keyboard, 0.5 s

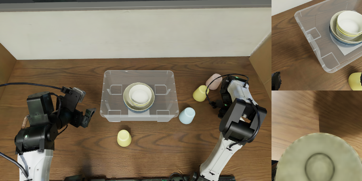R 516 813 287, 45 78 -43, 73 -4 68, 77. L -201 596 264, 36 64 68, 88 0 -47, 93. Camera 883, 1 87 49, 100 -1 0

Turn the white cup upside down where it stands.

R> f11 k1 x4
